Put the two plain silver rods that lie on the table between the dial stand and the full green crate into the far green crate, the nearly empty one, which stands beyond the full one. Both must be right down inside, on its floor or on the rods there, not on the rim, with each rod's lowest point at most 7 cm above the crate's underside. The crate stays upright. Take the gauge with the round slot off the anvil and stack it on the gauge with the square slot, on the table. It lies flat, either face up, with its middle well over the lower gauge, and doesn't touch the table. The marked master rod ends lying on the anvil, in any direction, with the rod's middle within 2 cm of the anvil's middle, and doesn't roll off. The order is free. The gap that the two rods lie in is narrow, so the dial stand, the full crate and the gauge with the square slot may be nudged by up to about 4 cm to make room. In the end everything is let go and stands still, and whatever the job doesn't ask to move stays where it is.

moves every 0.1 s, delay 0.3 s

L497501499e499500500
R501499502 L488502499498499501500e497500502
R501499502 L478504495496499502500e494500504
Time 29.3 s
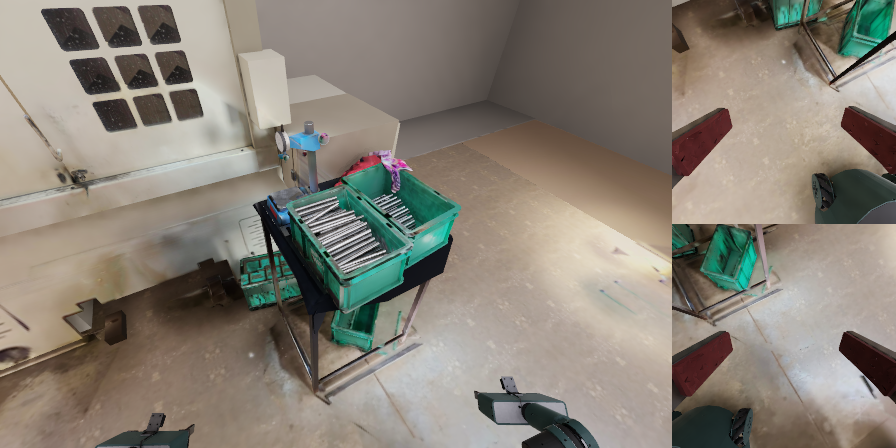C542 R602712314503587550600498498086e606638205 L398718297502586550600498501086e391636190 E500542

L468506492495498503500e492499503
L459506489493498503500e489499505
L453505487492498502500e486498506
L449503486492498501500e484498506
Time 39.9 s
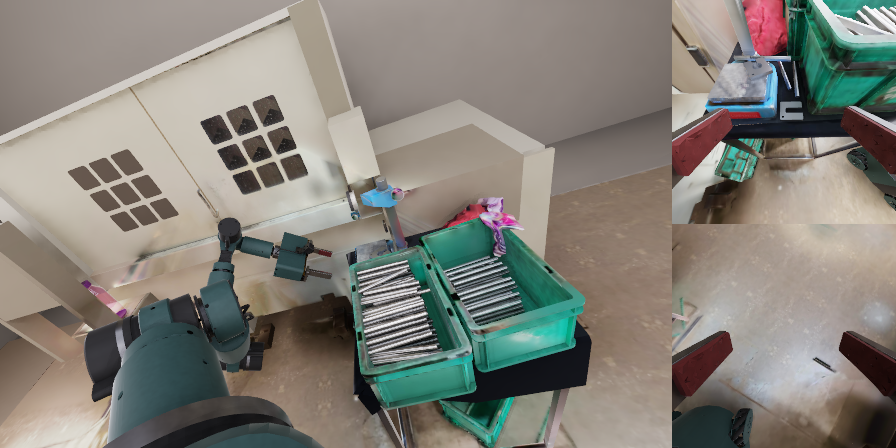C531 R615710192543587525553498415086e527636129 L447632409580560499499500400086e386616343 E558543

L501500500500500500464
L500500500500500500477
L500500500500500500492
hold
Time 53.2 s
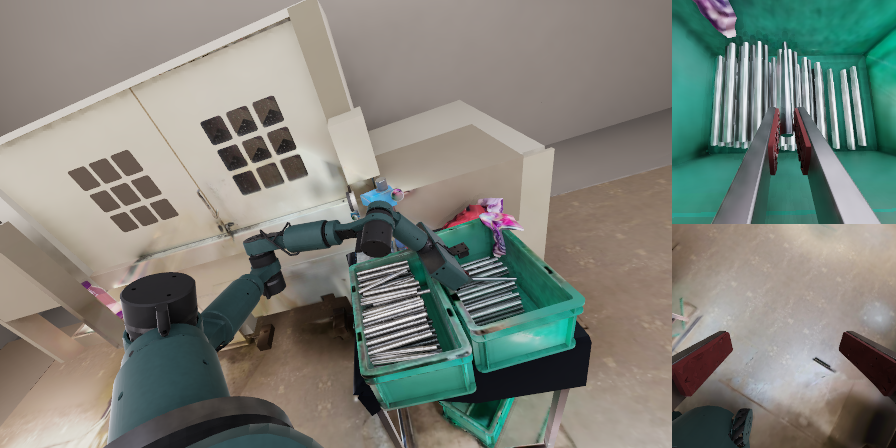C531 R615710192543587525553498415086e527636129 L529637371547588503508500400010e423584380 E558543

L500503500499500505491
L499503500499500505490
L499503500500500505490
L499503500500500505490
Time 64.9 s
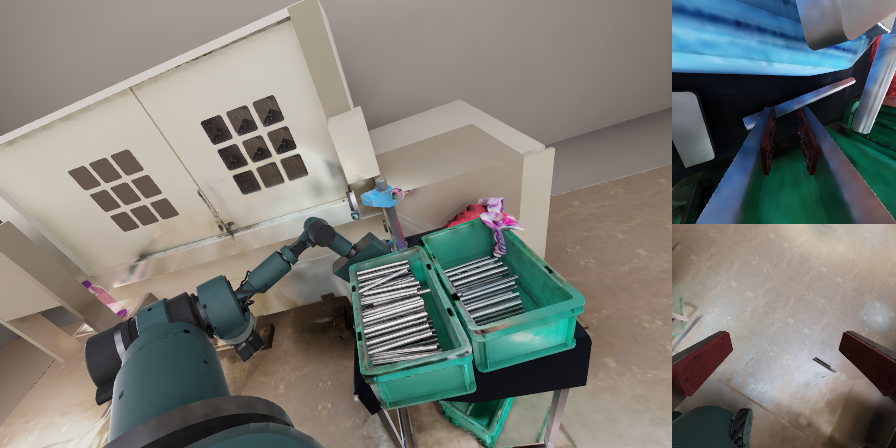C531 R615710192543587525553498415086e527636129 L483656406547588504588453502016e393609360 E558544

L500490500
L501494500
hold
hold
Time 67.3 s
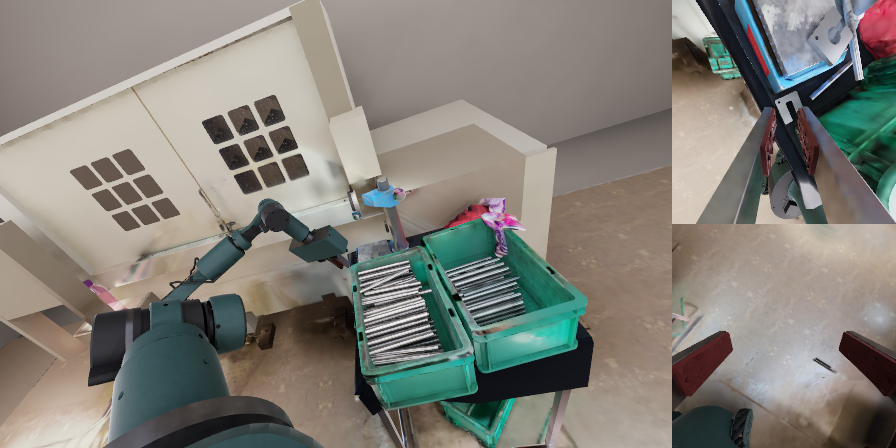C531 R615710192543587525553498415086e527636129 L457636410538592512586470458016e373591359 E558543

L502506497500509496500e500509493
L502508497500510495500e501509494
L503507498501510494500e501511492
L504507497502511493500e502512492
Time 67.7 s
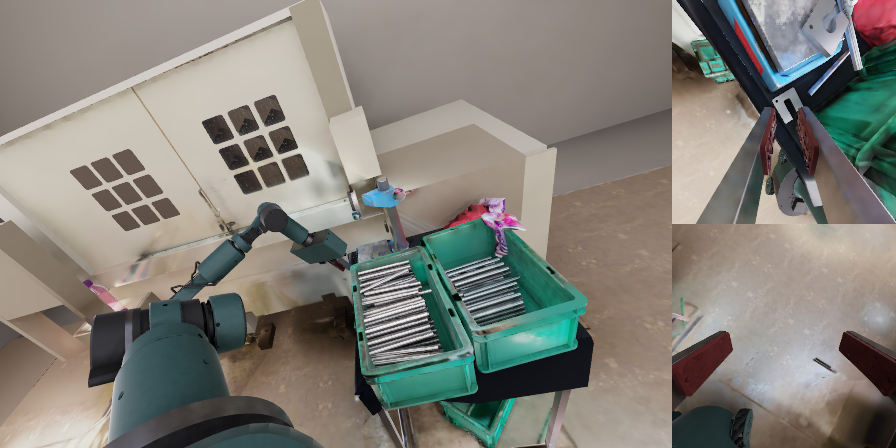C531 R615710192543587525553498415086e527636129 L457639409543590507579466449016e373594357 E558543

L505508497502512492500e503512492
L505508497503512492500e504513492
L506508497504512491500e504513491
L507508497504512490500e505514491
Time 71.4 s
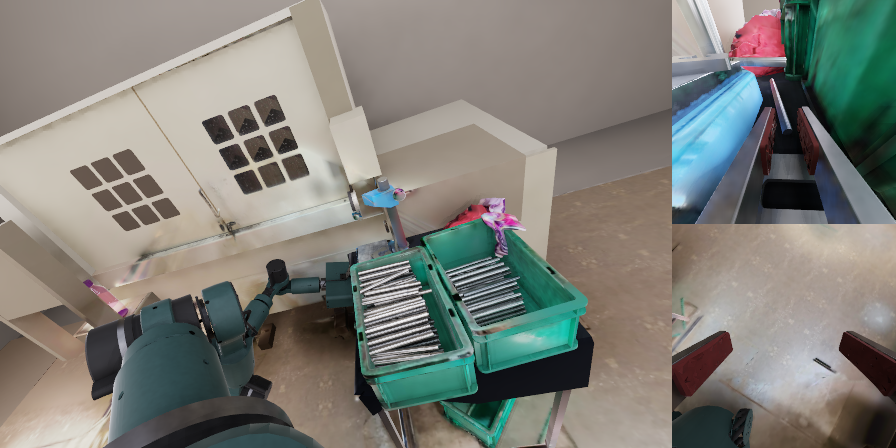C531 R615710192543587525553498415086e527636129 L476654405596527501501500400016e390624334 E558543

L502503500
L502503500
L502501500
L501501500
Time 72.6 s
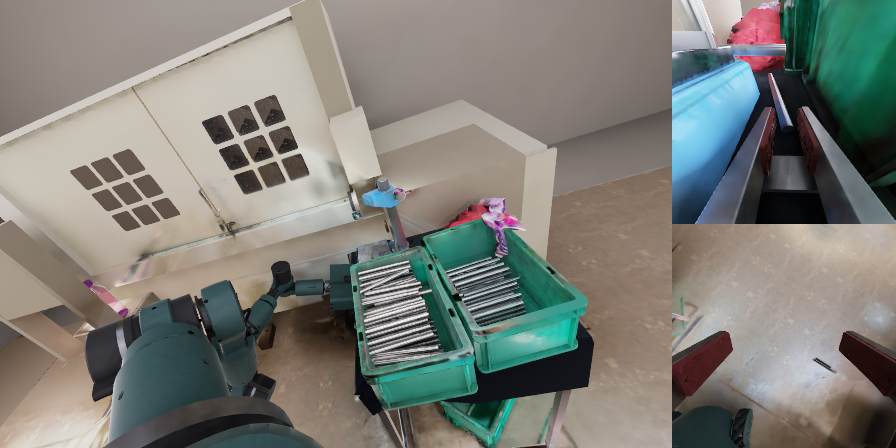C531 R615710192543587525553498415086e527636129 L478657405596527501501500400016e392624335 E558543

L500503500
hold
hold
hold
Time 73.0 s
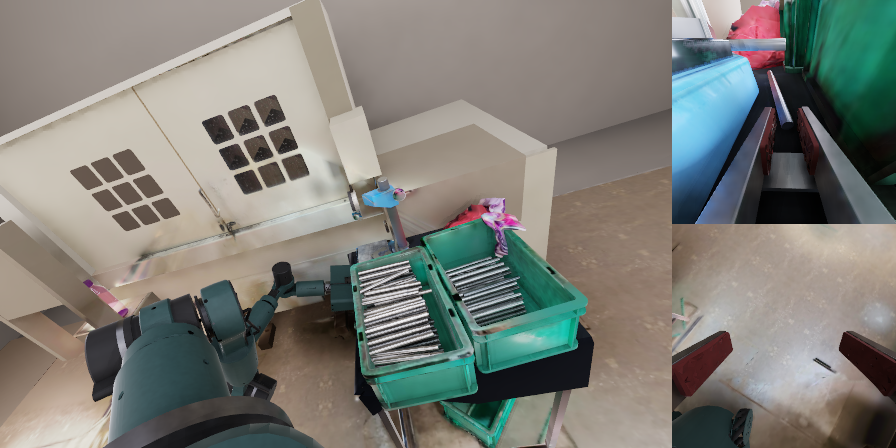C531 R615710192543587525553498415086e527636129 L478658405596527500501500400016e392624335 E558543

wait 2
L500501500500500500484
L500500500500500500484
L500500500500500500490
L500500500500500500490
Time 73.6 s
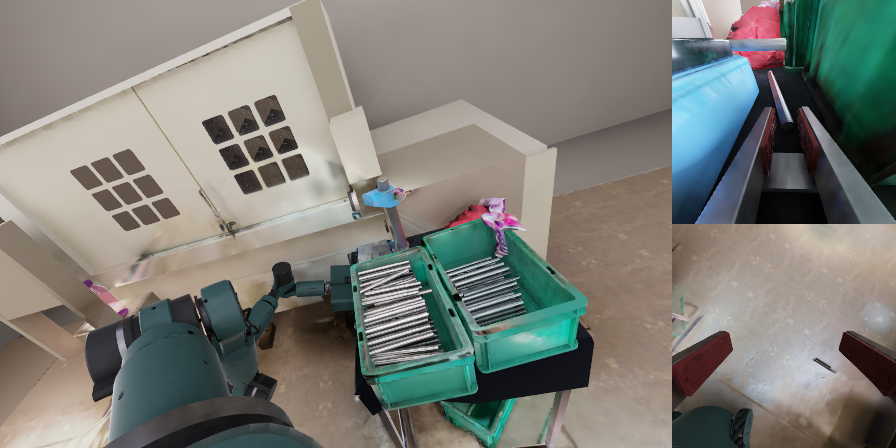C531 R615710192543587525553498415086e527636129 L478658405596527501501500400011e392624335 E558543

L500500500500500500490
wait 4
L498497502
L496495504
L496496504
L497498503
L498499503
L498499502
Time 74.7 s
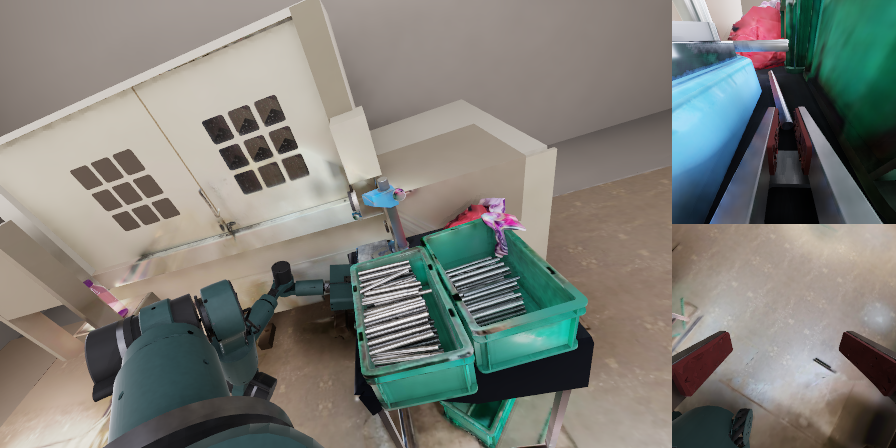C531 R615710192543587525553498415086e527636129 L477658406596527501501500400010e392624336 E558543

L498499502
L498499502
L499499501
L499499501
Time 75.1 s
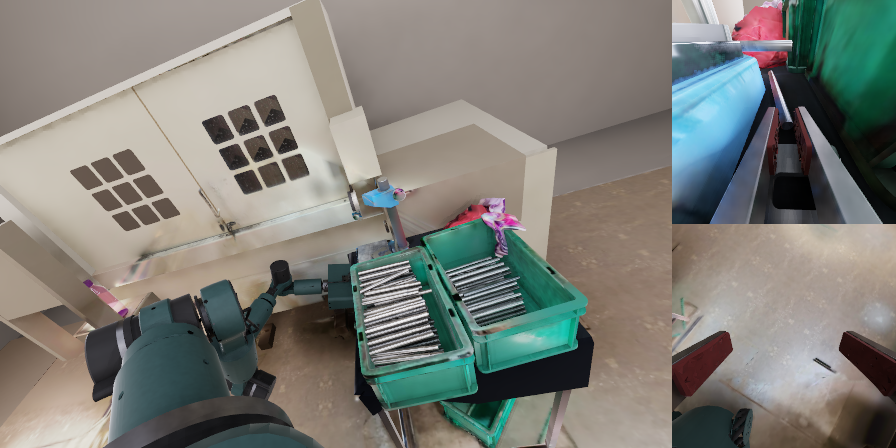C531 R615710192543587525553498415086e527636129 L476658407596527500501499400010e391623337 E558543

L498499502
L498499502
L499499501
L499498502
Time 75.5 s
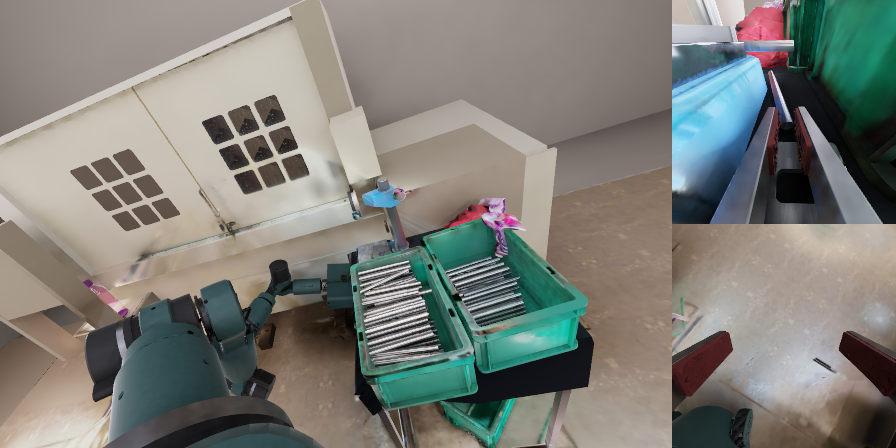C531 R615710192543587525553498415086e527636129 L475658407596527500501499400010e391623337 E558543

L499498502
L499499502
L498499501
hold
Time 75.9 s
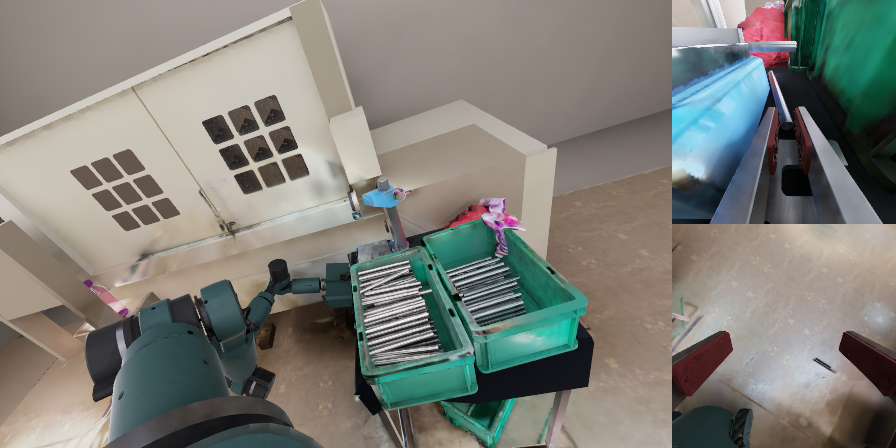C531 R615710192543587525553498415086e527636129 L475657408596527500501499400010e391623338 E558543

hold
hold
hold
L500500501500500500514
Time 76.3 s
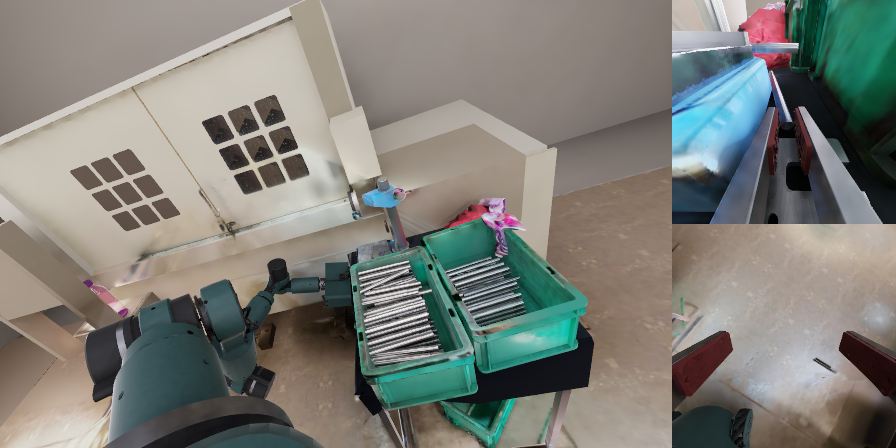C531 R615710192543587525553498415086e527636129 L474657408596527501501499400010e391623338 E558543

L500500501500500500507
hold
hold
hold
hold
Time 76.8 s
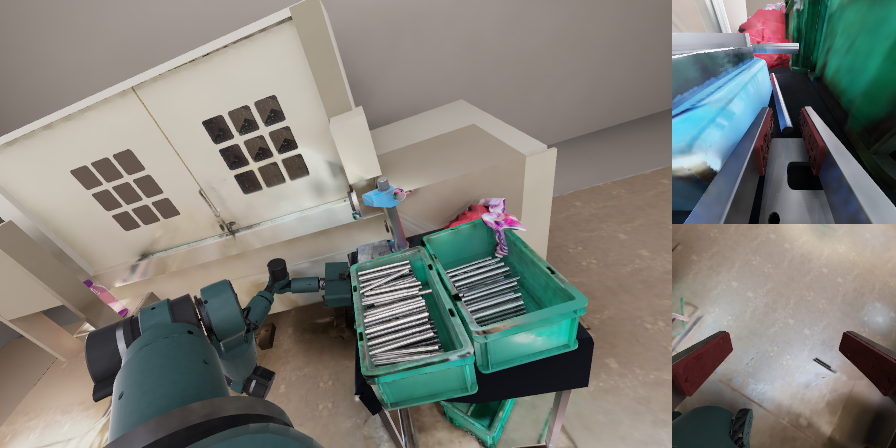C531 R615710192543587525553498415086e527636129 L474657408596527501501499400018e391623338 E558543

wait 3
L501501500500498500500
L502502500500496500500
L502502500500496500500
L501502500500495500500
L501502500500496500500
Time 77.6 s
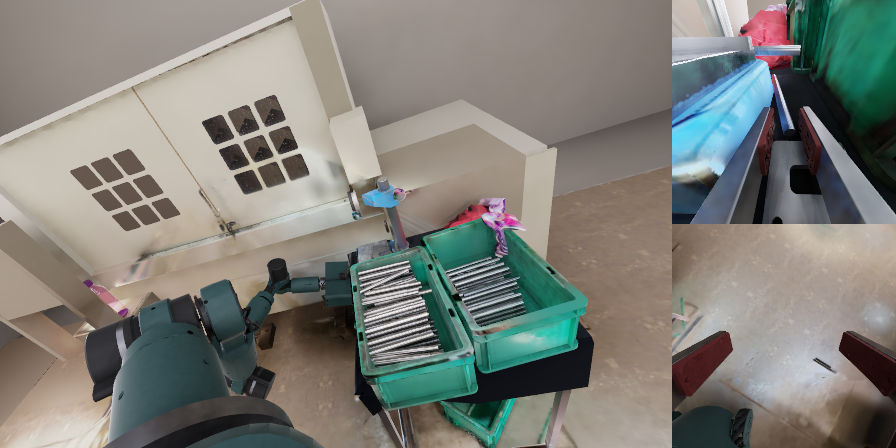C531 R615710192543587525553498415086e527636129 L475657409596527503503500400017e391623337 E558543

L501502499500496500500
L501501500500495500500
L501502500500495500500
L502502500500495500500
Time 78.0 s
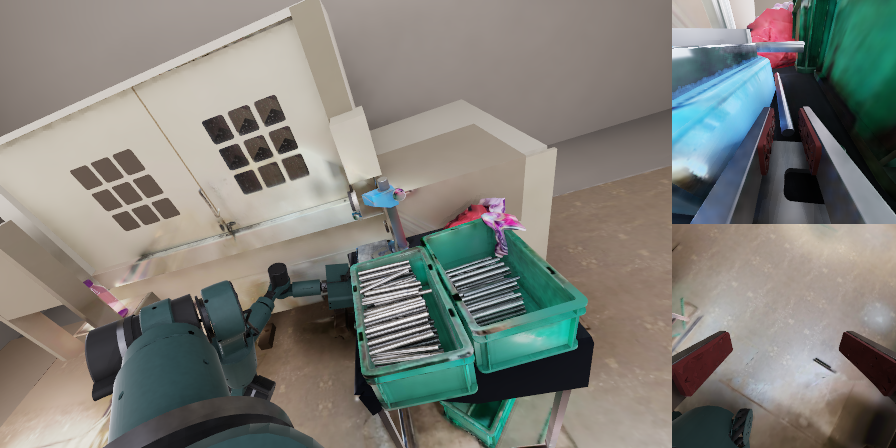C531 R615710192543587525553498415086e527636129 L476657409596527509510500400017e391625332 E558543

L501502500500496500500
hold
hold
hold
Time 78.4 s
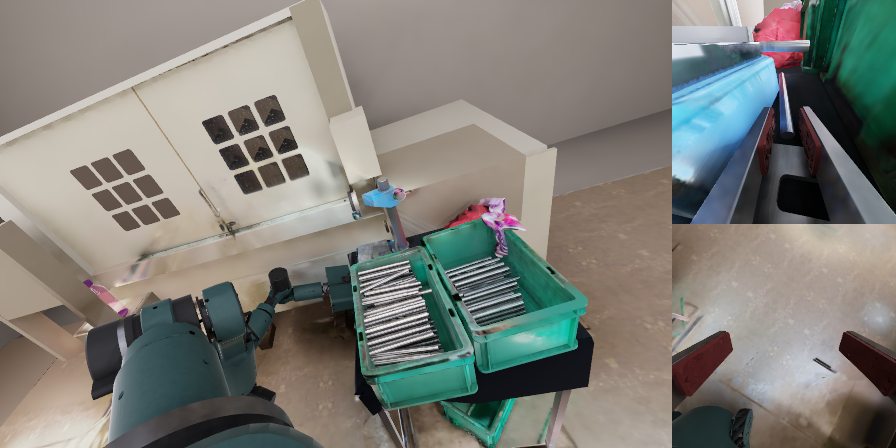C531 R615710192543587525553498415086e527636129 L476658409595527515515501401017e391626328 E558543

hold
L500500500499500500482
L500501500500500500482
L500501500500500500490
L500501500500500500491
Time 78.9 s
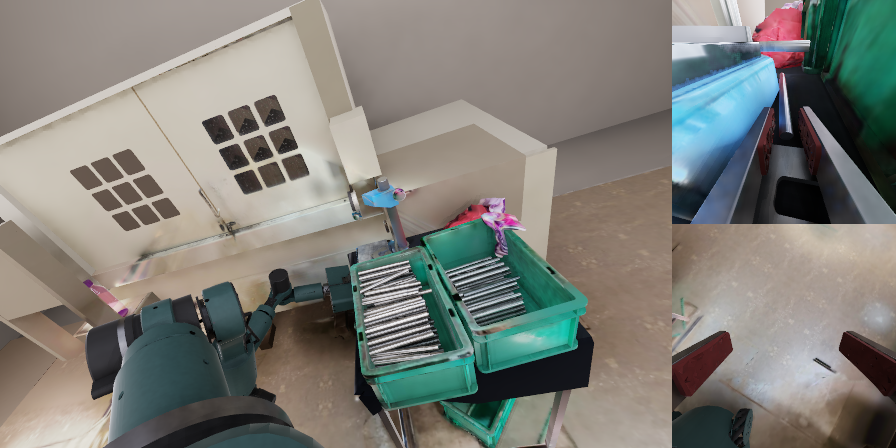C531 R615710192543587525553498415086e527636129 L476658409595527515516500401010e391627328 E558543

L500500500500500500491
hold
L498495498500502500491
L495490497500504500491
L497493498500503500491
L494496498500502500491
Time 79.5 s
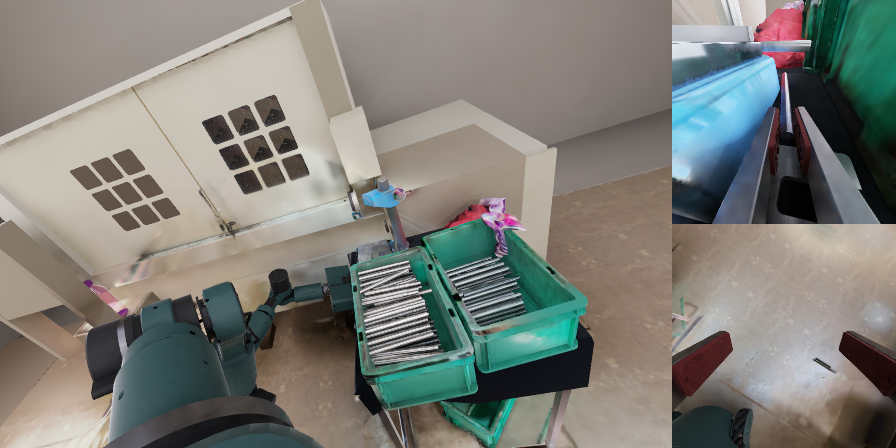C531 R615710192543587525553498415086e527636129 L475657408595527513514500401010e391626328 E558543

L489496498500503500491
L492497499
L492497499500502499491
L489497498500503499491
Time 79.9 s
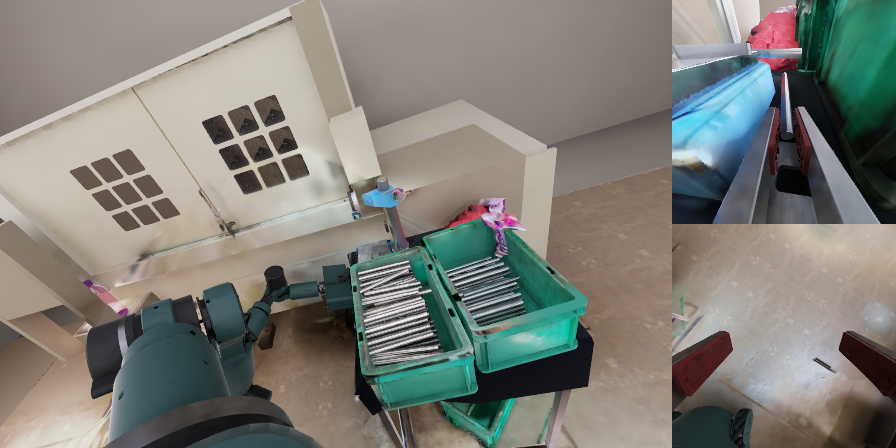C531 R615710192543587525553498415086e527636129 L472655407596527510510500401010e389625330 E558543

L492498498
L492498498500502500491
L489497498500503500491
L492497499
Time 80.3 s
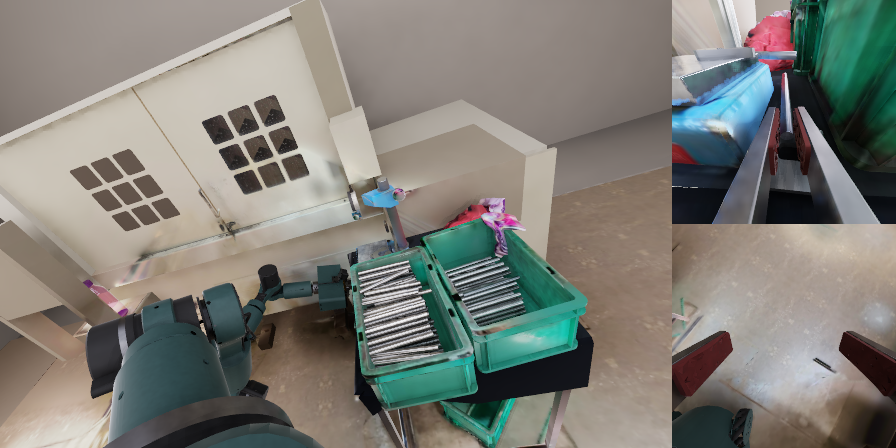C531 R615710192543587525553498415086e527636129 L469655407596527507507499400010e387623331 E558543

L493498499500502500491
L491498498
L491498499500502500491
L492498498
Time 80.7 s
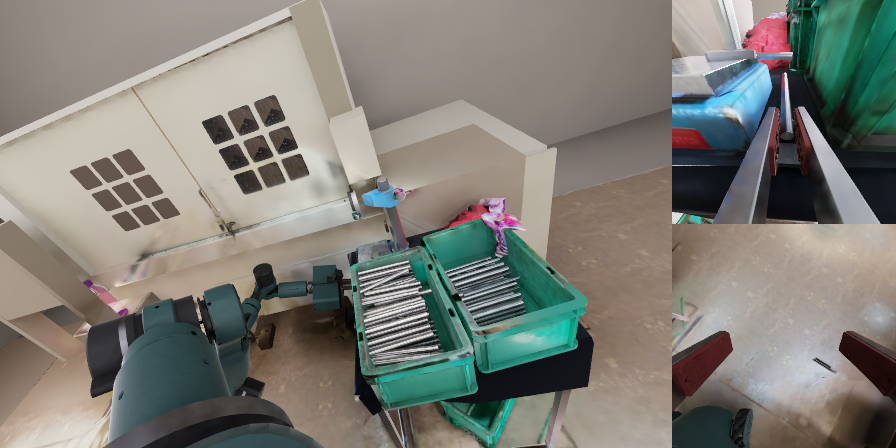C531 R615710192543587525553498415086e527636129 L464654406596527503503499400010e385622333 E558543

L493497499501502500491
L493498499
L494497499500501500491
L493494498500502500491
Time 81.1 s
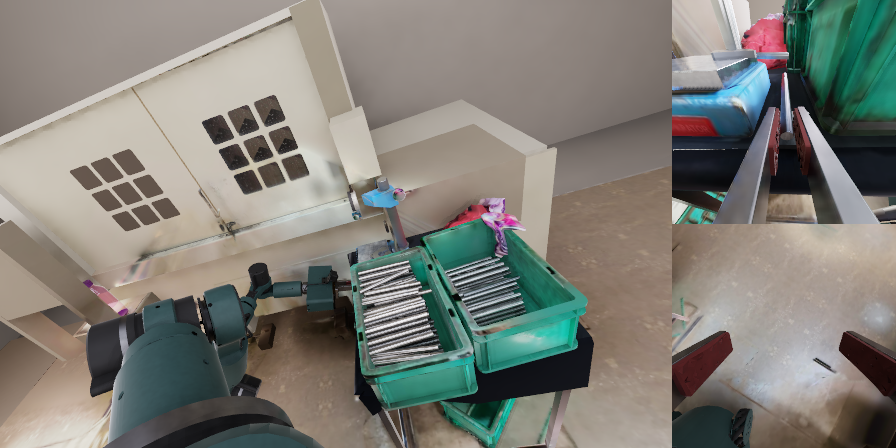C531 R615710192543587525553498415086e527636129 L461653405596527501501500400010e384621334 E558543

L491491498500503500491
L495494499
L496493500
L495489499
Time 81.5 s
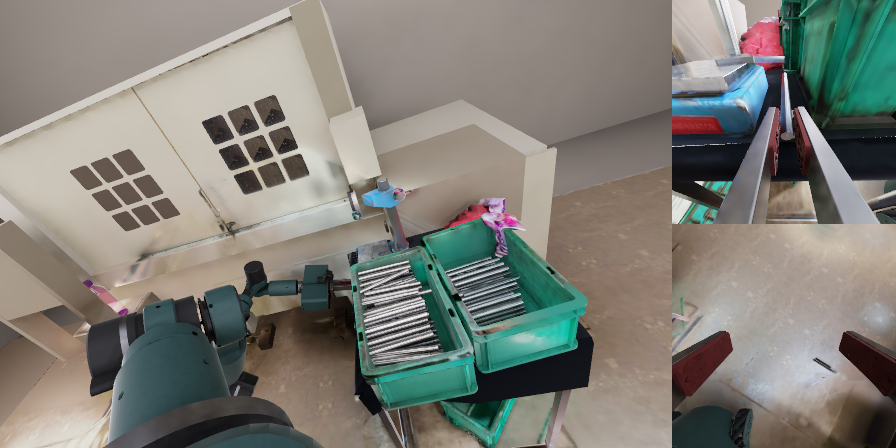C531 R615710192543587525553498415086e527636129 L458650405596527498498500400010e382619335 E558543

L496492499
L499497500
hold
hold
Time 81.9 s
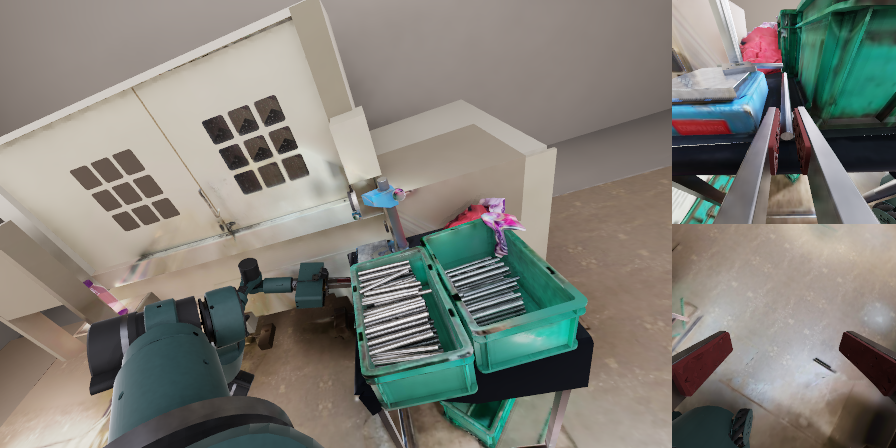C531 R615710192543587525553498415086e527636129 L456648405596527498498500400010e381618335 E558543

hold
L499495502501501501491e499497504
L498482508503502503491e493491510
L498465514506503507491e487482517
L501450516509504511491e482473523
L508439513511506514491e481465528
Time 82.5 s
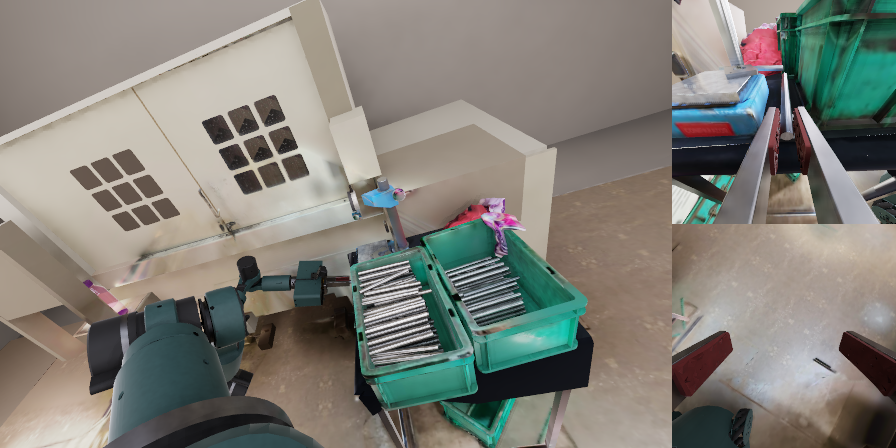C531 R615710192543587525553498415086e527636129 L456644406596529497496502400010e379615338 E558543

L517432505513508515491e482458533
L527431493515509516491e486453534
L537436479515510516491e491450534
L543446466515511515491e498449534
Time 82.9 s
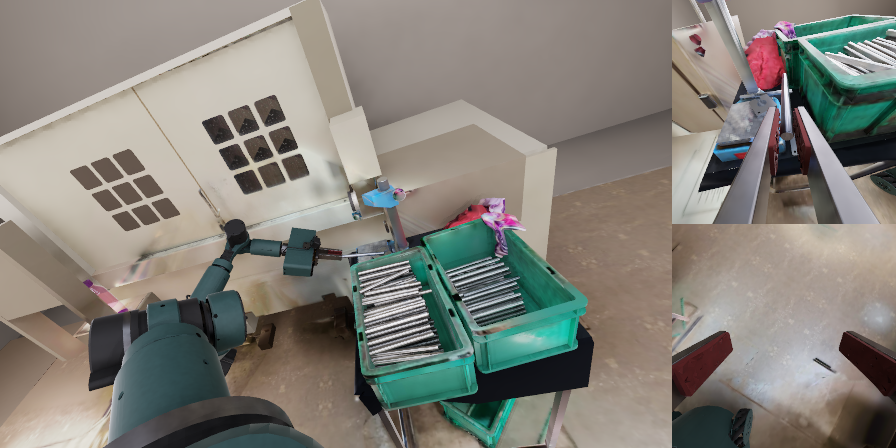C531 R615710192543587525553498415086e527636129 L459618411588547495486516402010e373601348 E558543

L544458454514512514491e505451532
L542470446513513512491e510455529
L535483446511512510491e513461524
L526492451509510508491e514468520
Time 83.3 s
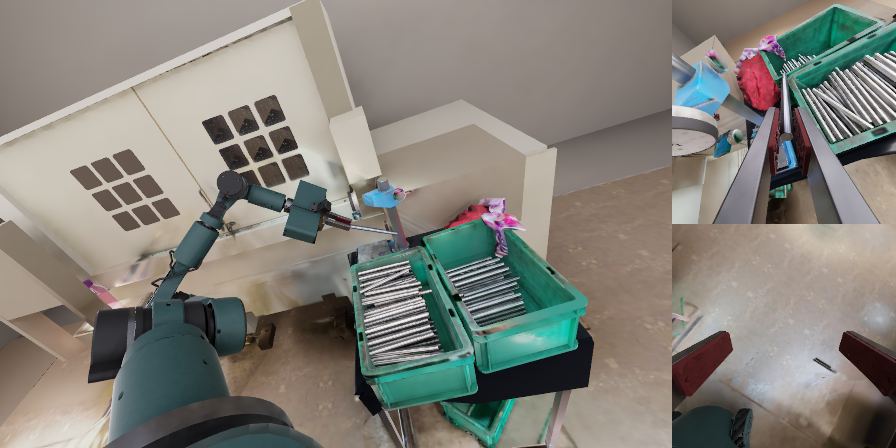C531 R615710192543587525553498415086e527636129 L477594397574567494466531411010e371581362 E558543

L517497461506508506491e512477514
L509500477504505504491e508487508
L503501492e503495503
hold
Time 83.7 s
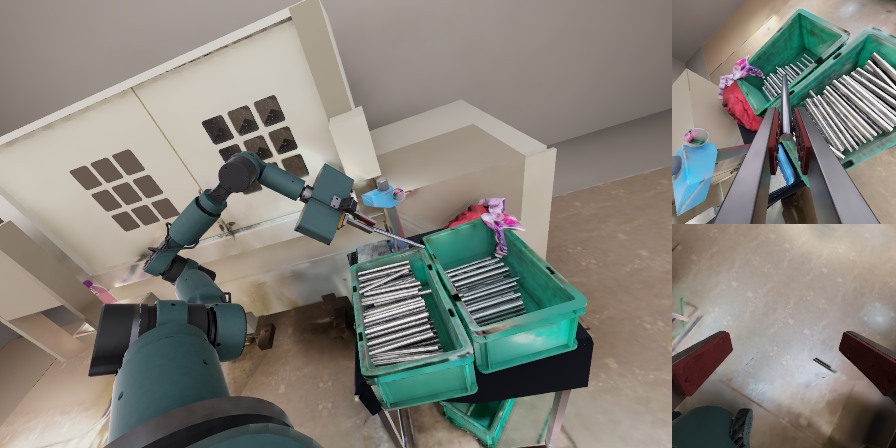C531 R615710192543587525553498415086e527636129 L488589374564576493448537423010e376567371 E558543

hold
hold
hold
L501500501e501499501
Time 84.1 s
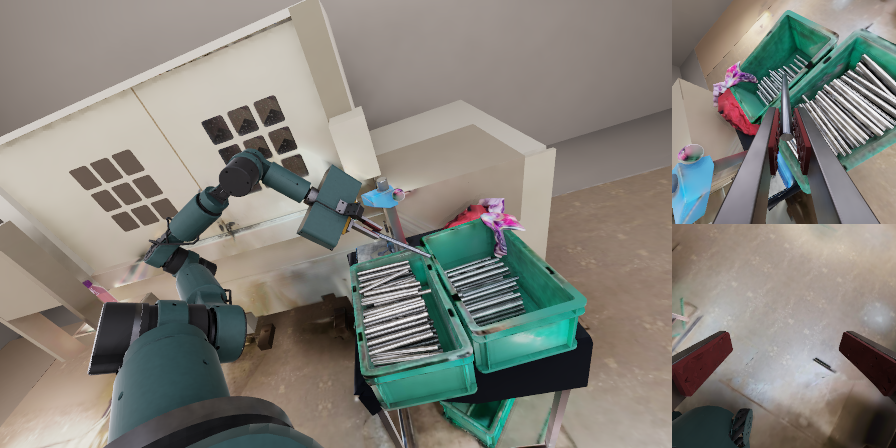C531 R615710192543587525553498415086e527636129 L489589373563577494447537424010e377565372 E558543

L502502505500497501491e502496502
L503506511501493503491e504492504
L505509515501491505491e508488506
L508511517501490505491e511487509
L513512517502489505491e515487510
L517513515502489504491e520488512
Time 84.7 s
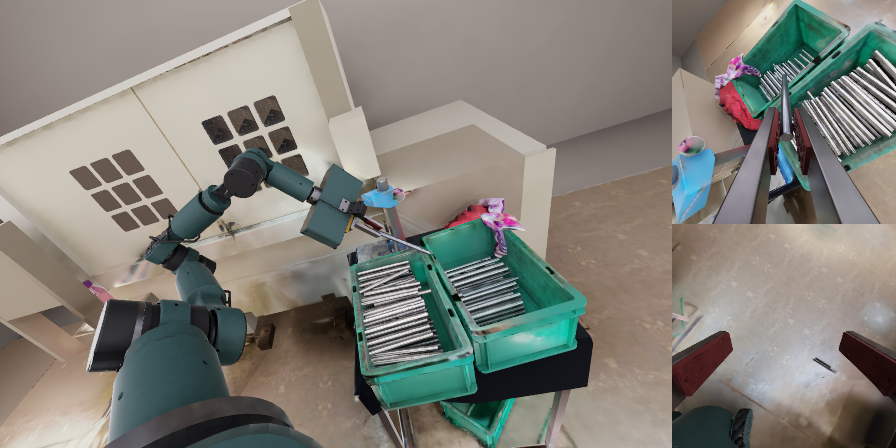C531 R615710192543587525553498415086e527636129 L490591378561579500453536420010e380562374 E558543

L522515511501489502491e523493512
L528518506500490501491e528499513
L532523498498491500491e531505513
L535524491496491497491e532510511
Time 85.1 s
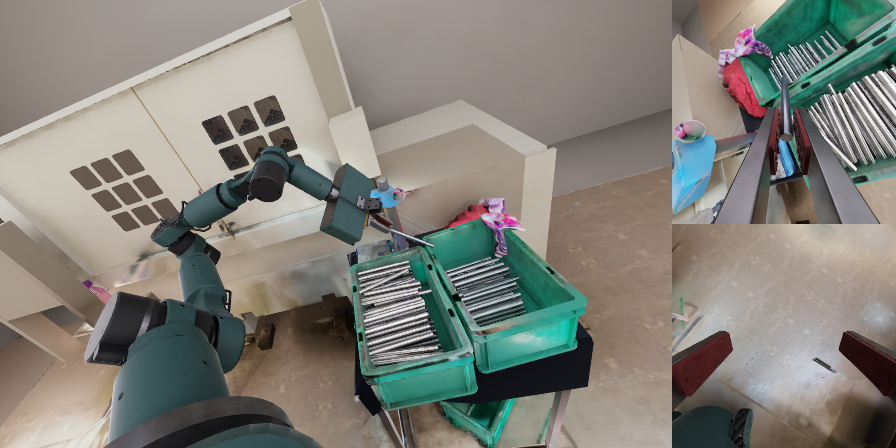C531 R615710192543587525553498415086e527636129 L497596385556582513467536413010e388558378 E558543

L536526484494492495491e531517509
L536527479492492495491e531523506
L535528475489492494491e530528503
L532529472488493494491e525532500
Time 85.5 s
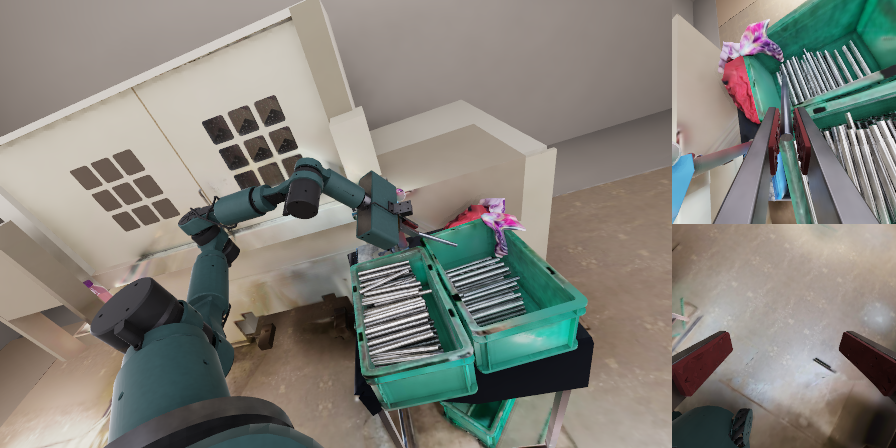C531 R615710192543587525553498415086e527636129 L514606380558580517484531406010e402563383 E558543

L527526472488493494491e521532497
L523523473487493494491e516532494
L518521476488493495491e512529493
L513518480490494496491e508524493
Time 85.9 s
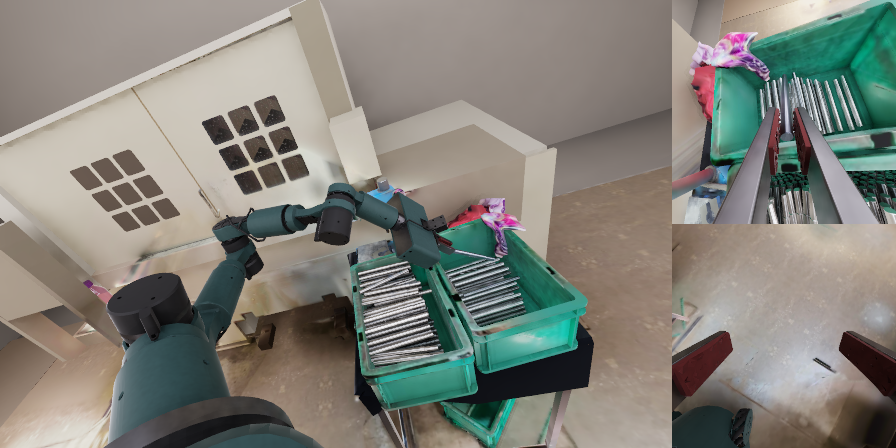C531 R615710191543587525553498415086e527636129 L527616369564576510499514401010e411575382 E558543

L509513485493496497491e505518494
L505507491496498498491e503511496
L501503497e501504498
hold
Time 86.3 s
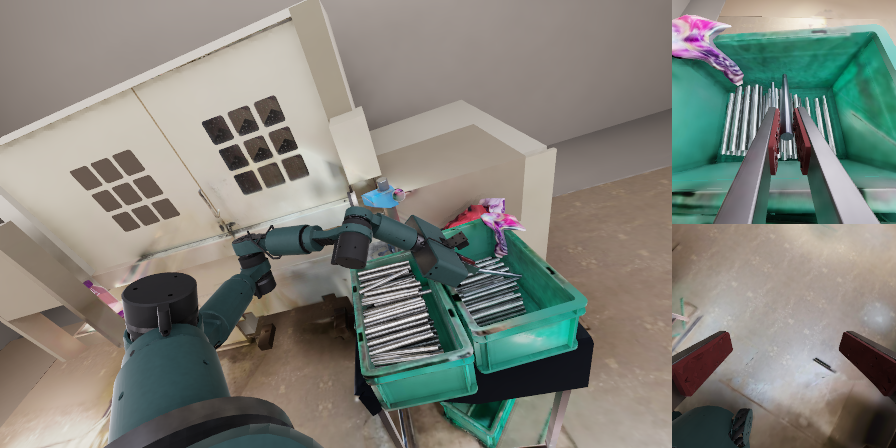C531 R615710191543587525553498415086e527636129 L532622362567574506507501400010e415583380 E558543

hold
hold
hold
L501505500499500501491
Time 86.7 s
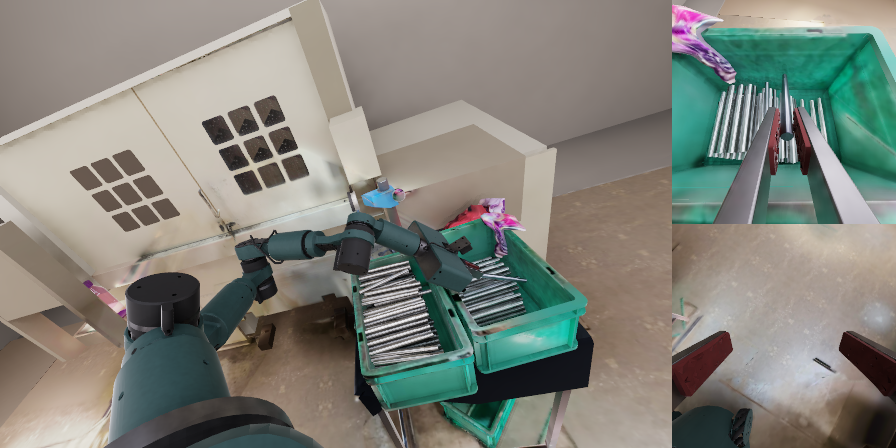C531 R615710191543587525553498415086e527636129 L532623361568573505508500400010e415586379 E558543

L502510500
L501512500500500502491
L501513499
L501512500500500502491
L501512500
L501512499500500502491
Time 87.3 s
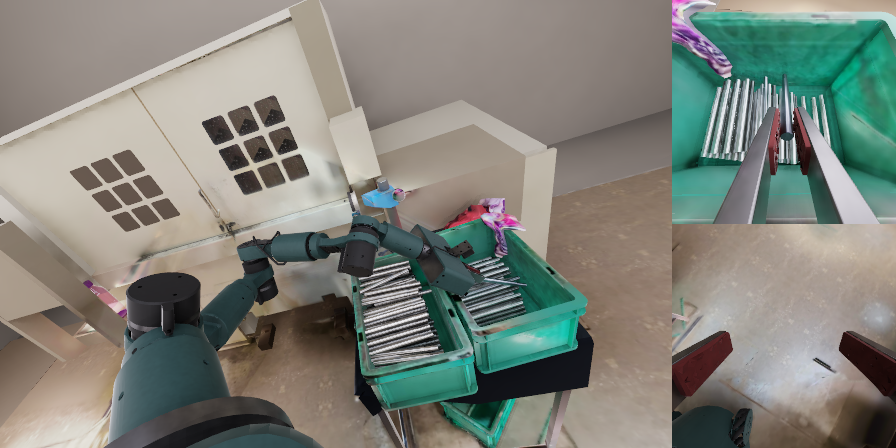C531 R615710191543587525553498415086e527636129 L533628362566575505508500400010e416587379 E558543

L501513499
L500511500499500506491
L498511500499500510491
L498507499499500511491
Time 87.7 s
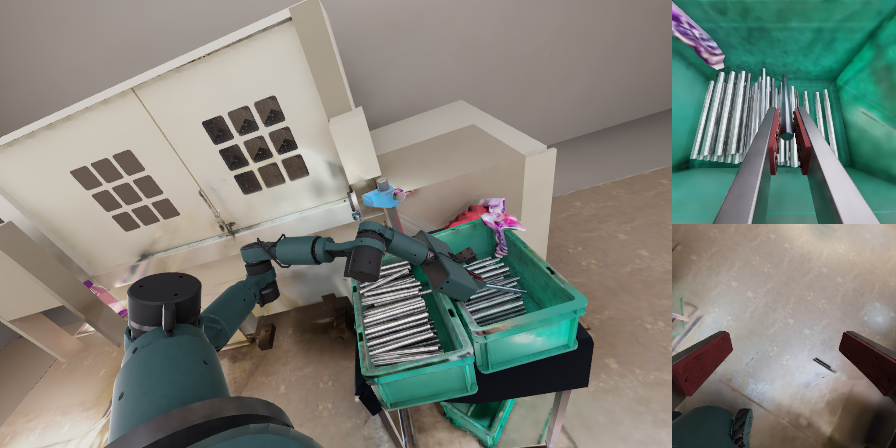C531 R615710192543587525553498415086e527636129 L533634361563578505508499400010e419587379 E558543

L497507499499500512491
L498507500499500512490
L498507500499500512490
L499503499499500507490
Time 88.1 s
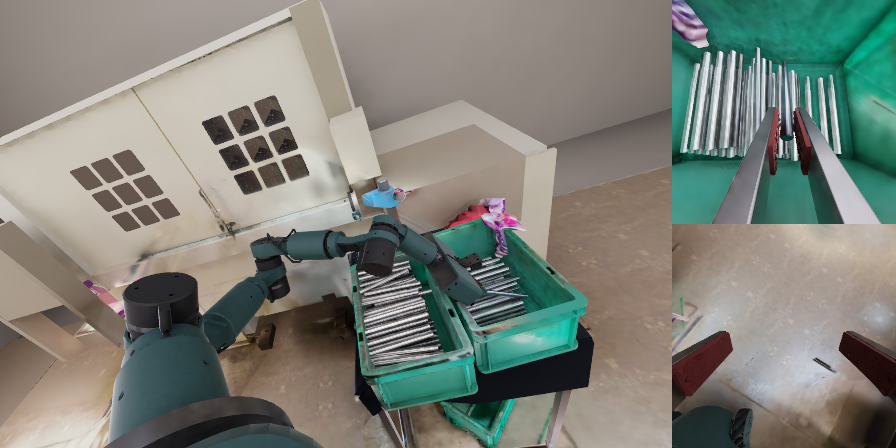C531 R615710191543587525553498415086e527636128 L532637361551586504508499400010e426586379 E558543

L499503499499500505490
L498506500499500507491
L498506499499500508491
L499504499500500505491
